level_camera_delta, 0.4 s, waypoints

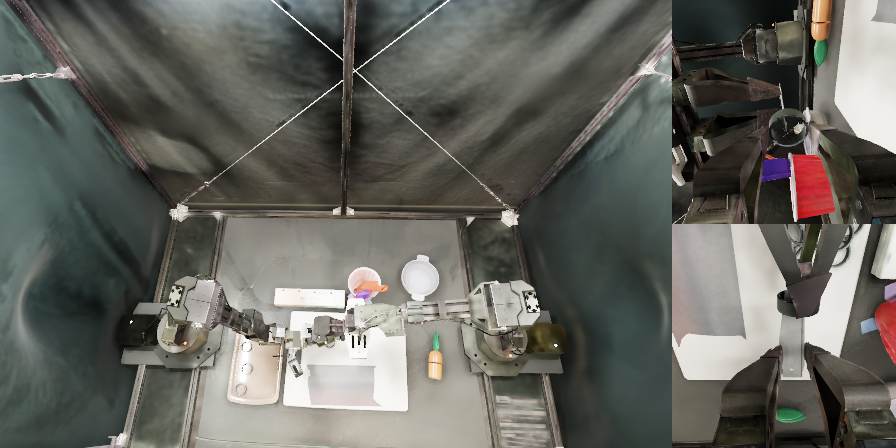R 64 1106 204, 0 100 -1, -1 1 100, 17. L 16 1120 208, 100 4 -2, -4 100 0, 30. Camera 1234, 0 89 45, 100 0 0

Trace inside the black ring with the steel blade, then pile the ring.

R540507504500500499483 L499502504499499504484
